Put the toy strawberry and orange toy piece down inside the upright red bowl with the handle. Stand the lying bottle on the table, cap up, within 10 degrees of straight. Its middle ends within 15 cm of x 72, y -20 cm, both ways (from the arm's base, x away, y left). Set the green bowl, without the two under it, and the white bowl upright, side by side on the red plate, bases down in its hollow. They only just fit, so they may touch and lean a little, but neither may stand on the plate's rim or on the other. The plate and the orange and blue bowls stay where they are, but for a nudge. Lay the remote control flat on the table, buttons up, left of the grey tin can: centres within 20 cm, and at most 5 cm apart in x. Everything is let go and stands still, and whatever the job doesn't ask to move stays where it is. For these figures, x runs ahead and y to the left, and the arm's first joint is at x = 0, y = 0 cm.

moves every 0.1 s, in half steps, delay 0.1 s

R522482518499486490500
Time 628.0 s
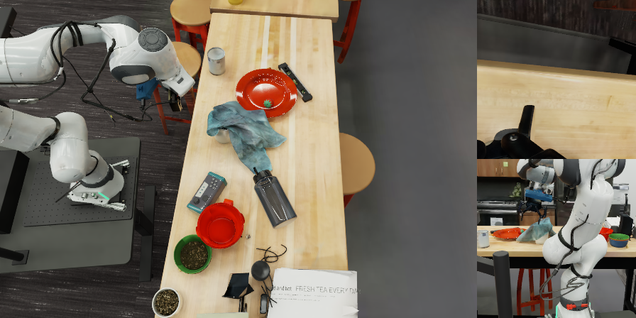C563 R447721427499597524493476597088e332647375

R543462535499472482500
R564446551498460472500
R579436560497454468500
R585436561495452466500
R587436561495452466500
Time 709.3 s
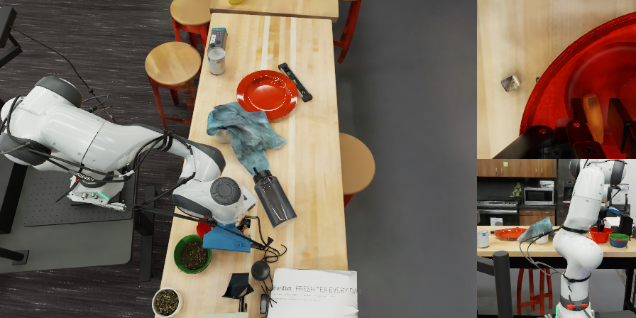C563 R493753317500600499401500510023e385651355

hold
hold
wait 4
R500454502
R500408500
R498364500
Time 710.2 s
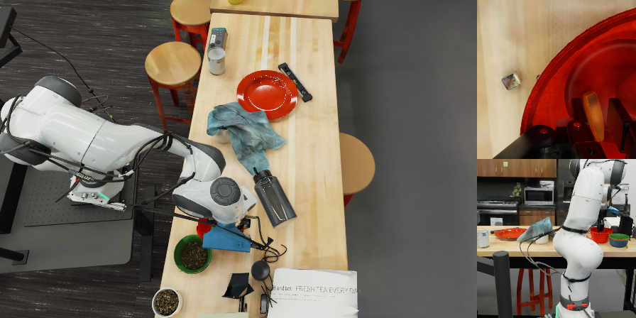C563 R493751317500600500401500511023e384650356

R498336500498496502500
R514348529490484501540
R531372558486474499540
R543426581482468499540
R547470588480466500540
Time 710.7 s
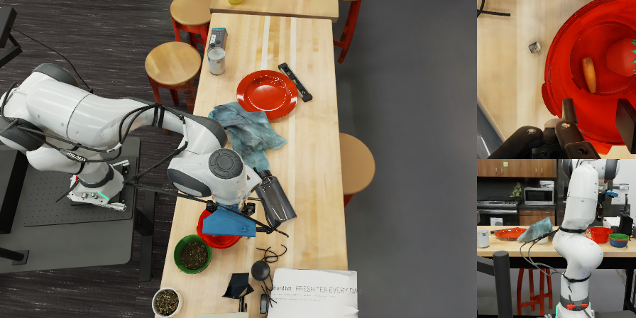C563 R496726322502600496400502506040e382648364

R544498579478468502540
R546512569478468500534
R549518564476470498524
R555520562478470496515
R559522565477470494506
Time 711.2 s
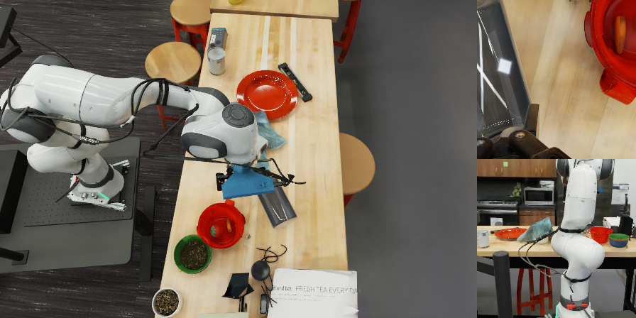C563 R504724339504599484401501485085e383647368

R564520569477472494500
R561520565479474494500
R552516548485482493500
R547514538487484493500
R544510529489486493500
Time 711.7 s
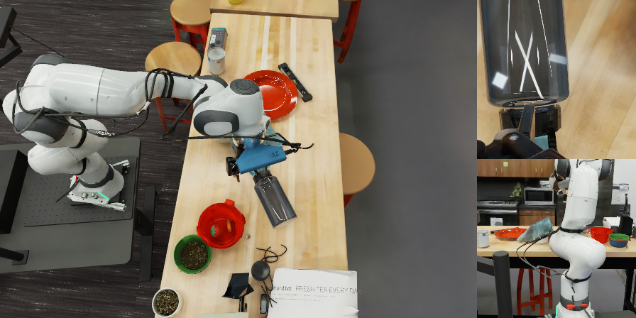C563 R511727352509596473405499468088e386648369

R542510527489486493500
R540508527491488493500
R538506525491490493500
R536504519494492495500
R534504517496494494500
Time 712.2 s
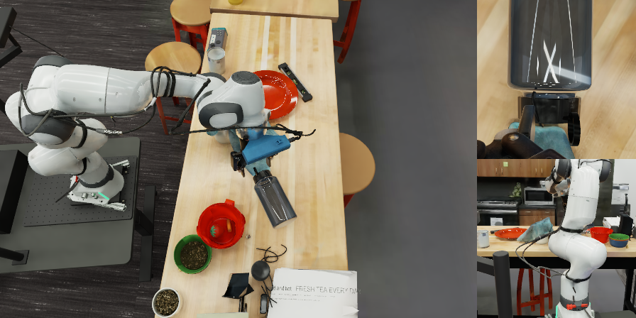C563 R515728358512594469408498460088e388649369

R533502515496494494500e520508494
R535502515495496492500e520508494
R535500513495496492500
R531498506496496494500
R528498500498498494500
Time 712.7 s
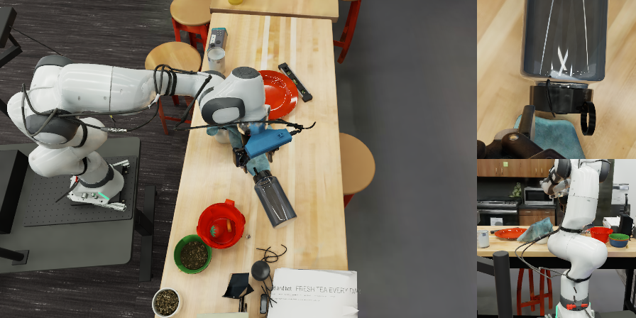C563 R516729361514593467410498456088e389649369

R528498496
R526498494
R526500494
R526500496
R522500496
R516502499
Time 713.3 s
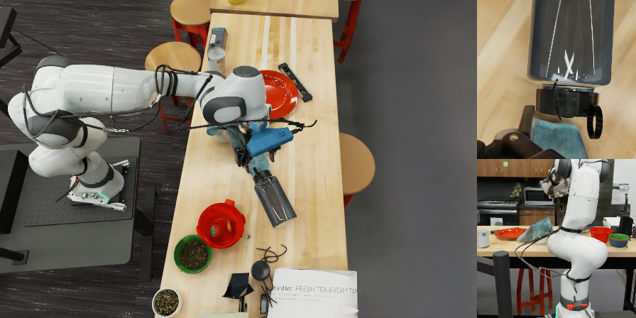C563 R518729361515593466410499456088e390650369

R508500499
hold
hold
hold
hold
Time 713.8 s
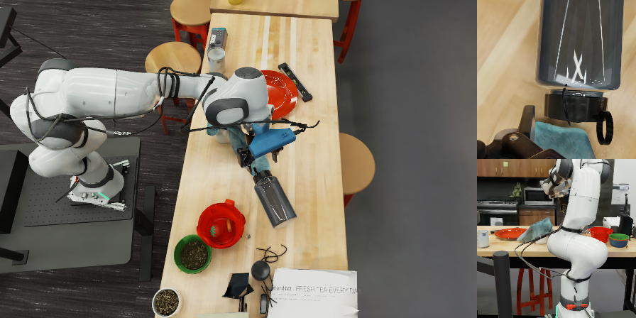C563 R520729361516593467410500456088e392651368

R496498500
R496498498
R496498498
R496498498
R496498498
R496498498
R502526496490504495500
R505556494479506492500
R508580495477506490500
R506594502481506491500
R506574504492504495500
R506564502
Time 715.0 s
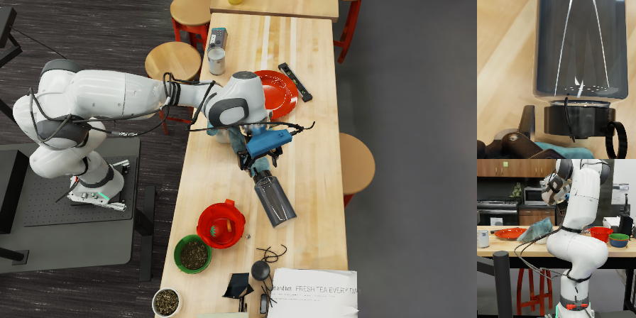C563 R521738360519587455409499459087e394651368

R506552500
R506548500
R504538502
R502536504
R502534504
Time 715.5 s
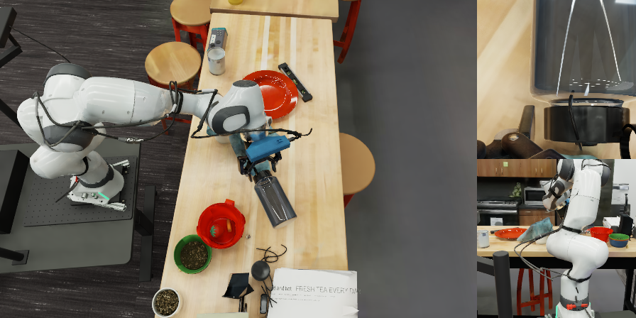C563 R521745359519587454408499460087e396653366

R502532504
R502534504
R502534506
R502534506
R502530506
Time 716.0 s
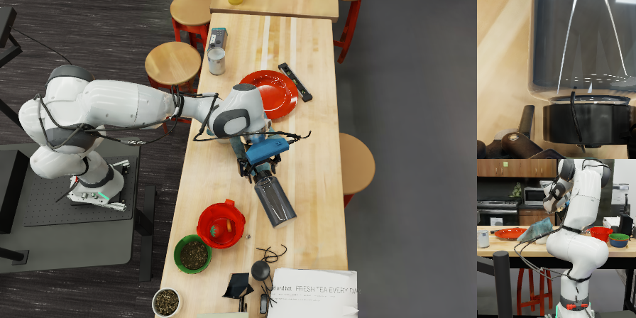C563 R521749359519587454408499460087e398654365

R502524504
R502518504
R502514504
R502512504
R502512504500498500460
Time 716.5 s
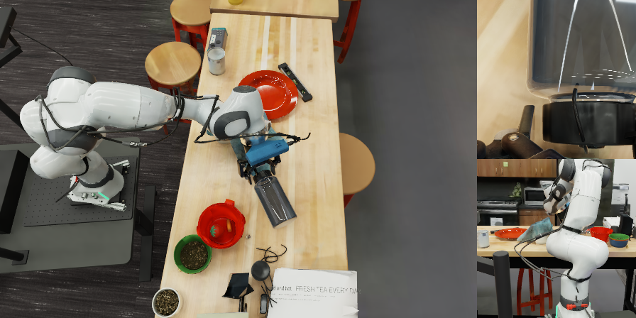C563 R521751359519587454408499460087e398654365

R502510504500498500460
R502508502500500500460
R502504502500500500460
R500502498500500500460
R500502498500500500460
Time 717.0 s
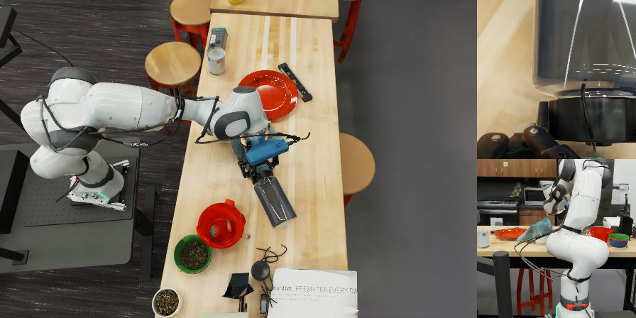C563 R522752360520587454409500460068e399655365

R500502498500500500460
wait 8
R500474496515500507490
R499448492527500512490
R501424488540500519490
R501404486546500520490
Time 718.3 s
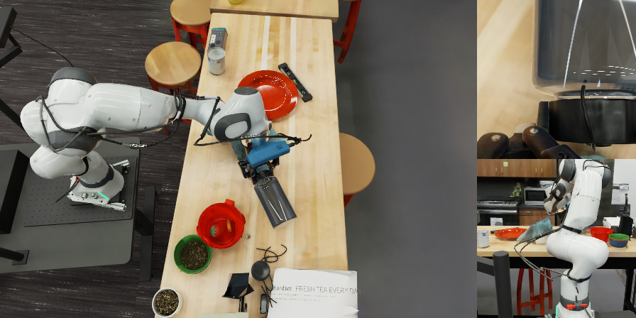C563 R522751360518590460408500460069e399655364

R497398486548502522490
R498398494548502524490
R500402504550502522490
R503404510552502522490
R505408514554504520490
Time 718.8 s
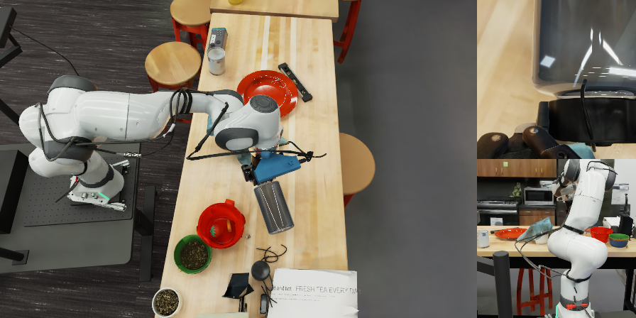C563 R521738354505599484406500466068e399657358

R503410514556506518490
R503414516555510516490
R503416518555512514490
R501418518555516512490
R500420520555520510490
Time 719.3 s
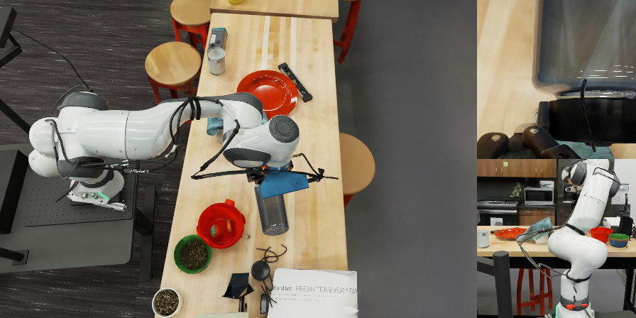C563 R522729351496599510403499477068e405663351

R500420522553524506490
R496420522552526504490
R494422525550528502490
R492422527548530502490
R490426527546532500490
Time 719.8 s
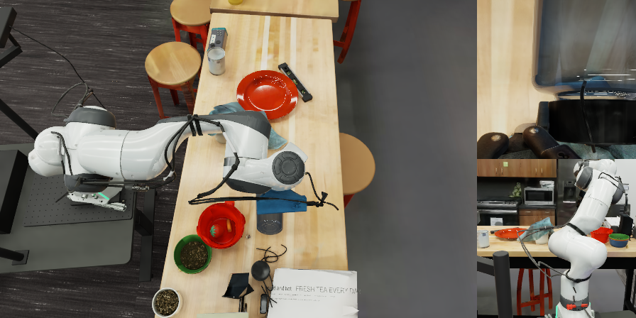C563 R524723349499594535400500497068e407668345

R492428527544532498490
R496432524540534493490e449464494
R498436522535536489490e440454503
R496442522531538489490
R490448521527538490490
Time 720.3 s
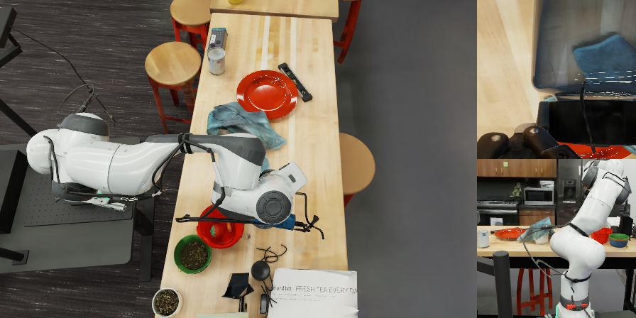C563 R526719348511582555402499521068e402667340

R486452525523540488490
R484454527523540488490
R484458527521542488490
R484460525519542488490
R484462525511530491490
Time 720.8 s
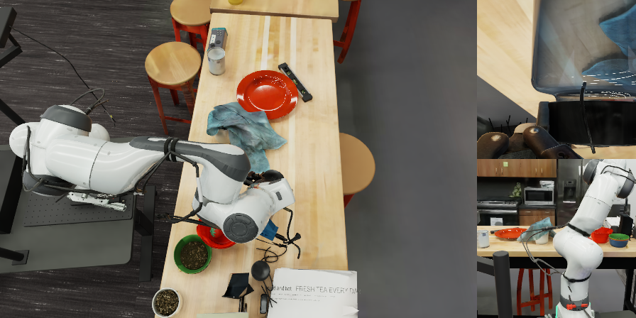C563 R527717347532572562412498547068e392660341

R482464530505516494490
R484464531500504496490
R487464533
R490464531
R490464529
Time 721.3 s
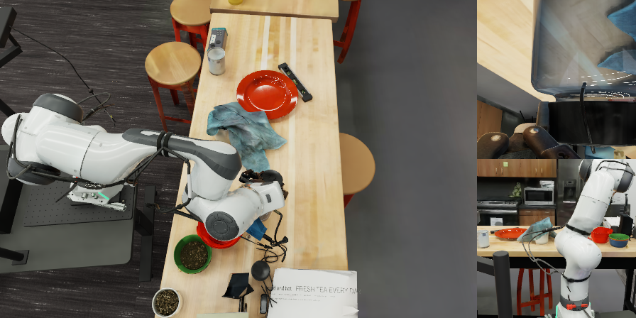C563 R526717347540570560417498556068e387655346

R494464525502498496490
R497466516
R499474508
R498486502
R498496498
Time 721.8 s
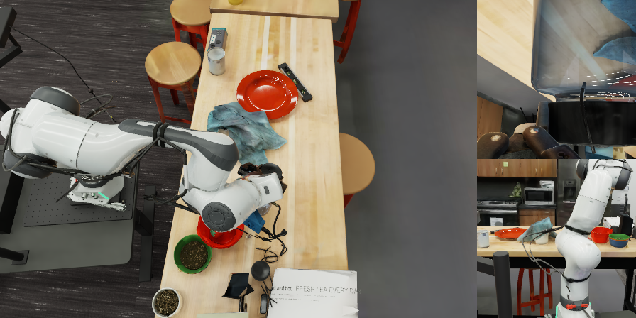C563 R526713350541569560418500557068e385653349

hold
hold
hold
hold
R504498502
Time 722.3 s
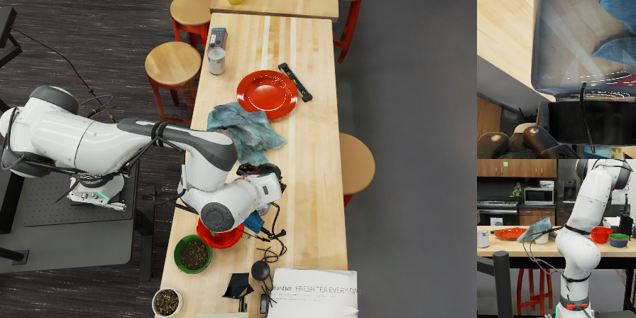C563 R525712350540569560417500556068e385653349

R504498502
R504498502
R504498502
R504496502
R504496502
R504496502
R504496502
R504496502
hold
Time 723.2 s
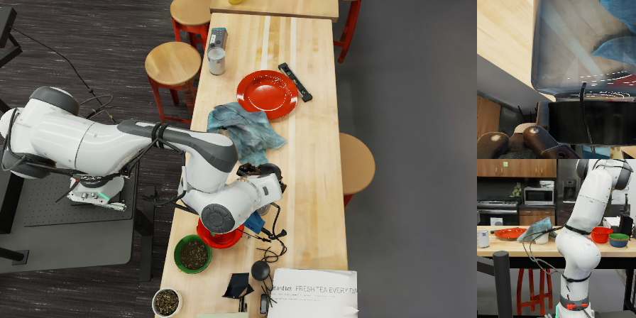C563 R525712350540569561417500556068e385653349

hold
hold
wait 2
R500504498510500495490
R500508500517500489490
R500510500525500484490
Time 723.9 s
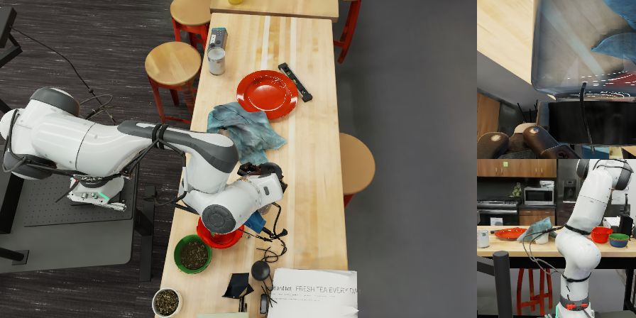C563 R526712351541567562417499555068e385654348

R496518496526500480490
R494522496526502480490
R496524498526502480490
R496526500519502486490
R498528502509502491490
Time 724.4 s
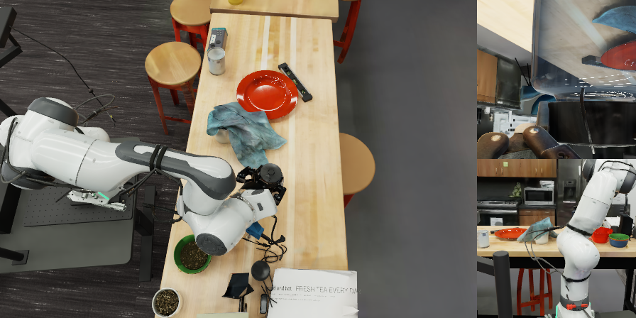C563 R526713350546550573416498554068e385656342

R500522504504504494490
R500514506
R500508504498506496490
R498508502498506498490
R498508500496506498490
